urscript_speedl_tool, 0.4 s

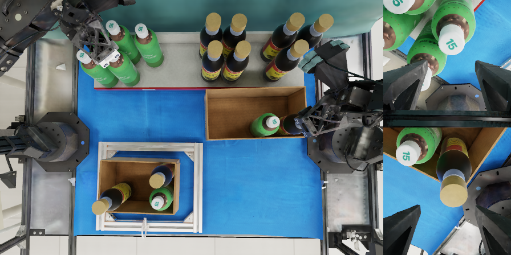R 272 566 66, -4 100 1, 86 3 51, 53. L -227 568 225, 0 100 1, 65 0 -76, 46. Camera 870, -2 100 6, 100 2 0

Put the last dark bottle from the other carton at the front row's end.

speedl(in_tool([-0.044, 0.013, 0.027, -0.03, -0.03, 0.18]), a=5) # right
rq_move(29) # right
speedl(in_tool([0.000, 0.000, 0.000, 0.00, 0.00, 0.00]), a=5) # left
rq_move(59) # left
